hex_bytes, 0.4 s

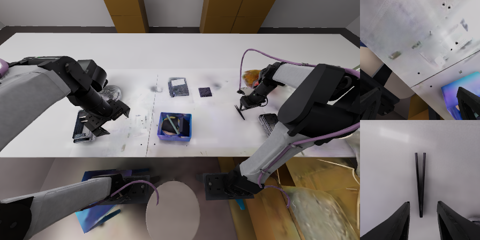R 379 503 326, 0 100 -1, 96 0 29, 31. L -252 396 176, 0 100 -3, 60 2 80, 89. Camera 550, 2 90 44, 100 -2 0

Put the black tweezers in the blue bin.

8017FF8077FD7F9800A818637918398047EC7D7000
